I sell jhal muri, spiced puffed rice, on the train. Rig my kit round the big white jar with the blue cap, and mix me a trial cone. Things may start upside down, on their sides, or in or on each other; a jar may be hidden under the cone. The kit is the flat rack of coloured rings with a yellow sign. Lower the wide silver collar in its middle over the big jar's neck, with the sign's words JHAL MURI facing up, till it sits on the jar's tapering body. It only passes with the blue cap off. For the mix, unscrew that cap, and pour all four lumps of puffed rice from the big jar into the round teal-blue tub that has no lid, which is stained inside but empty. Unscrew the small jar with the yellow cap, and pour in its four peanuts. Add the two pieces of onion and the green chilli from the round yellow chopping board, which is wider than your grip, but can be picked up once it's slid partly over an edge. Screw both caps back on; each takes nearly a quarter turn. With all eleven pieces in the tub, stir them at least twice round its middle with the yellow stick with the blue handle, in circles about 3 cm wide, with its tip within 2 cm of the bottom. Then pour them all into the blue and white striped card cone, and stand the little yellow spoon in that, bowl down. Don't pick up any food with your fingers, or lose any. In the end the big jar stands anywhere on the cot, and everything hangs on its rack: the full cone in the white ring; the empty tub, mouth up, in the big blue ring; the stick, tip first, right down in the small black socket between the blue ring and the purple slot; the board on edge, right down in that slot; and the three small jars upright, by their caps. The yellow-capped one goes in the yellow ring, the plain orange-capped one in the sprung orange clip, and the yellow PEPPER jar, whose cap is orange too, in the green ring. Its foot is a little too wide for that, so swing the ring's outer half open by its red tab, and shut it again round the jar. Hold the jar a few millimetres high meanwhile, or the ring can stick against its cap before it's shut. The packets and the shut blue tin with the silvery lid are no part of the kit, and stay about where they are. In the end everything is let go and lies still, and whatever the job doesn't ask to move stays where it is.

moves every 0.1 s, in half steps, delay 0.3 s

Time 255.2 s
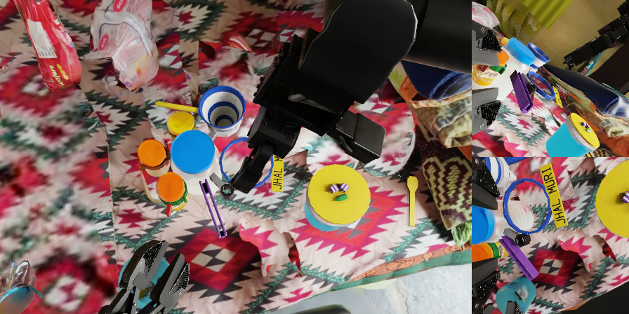C569 R507662307469595493467483407062e595583294 L478676275546515587555572459029e390610189

R524498501497522495500 L517500498507506506500
R530498503499524496500 L521498497507508506500
R518500502498514498500 L513500499505504503500
R518500500498516498500 L514498501505504503500
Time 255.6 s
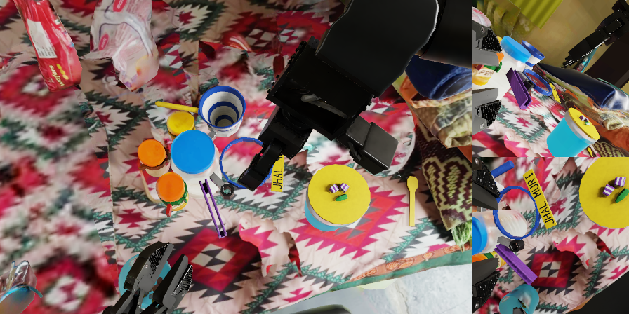C569 R512662307471596495453482413062e599580292 L480676274548513586551576460029e390611189

R524498501497524495500 L522500501509506506500
R528500502497524495500 L524500501509506506500
R526500502497524495500 L524500501509506506500
R529500500497526495500 L526500502508508508500
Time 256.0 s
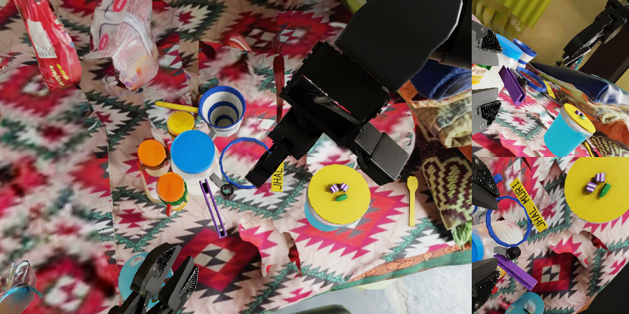C569 R518662308474596499439482423062e604580290 L483676273552510585546581462029e391613190

R524500501497524495500 L526500502508508508500
R525498499497524495500 L528498502509506506500
R527498500497526495500 L530498503509506506500
R524500501497524495500e524510483 L528498502509506506500
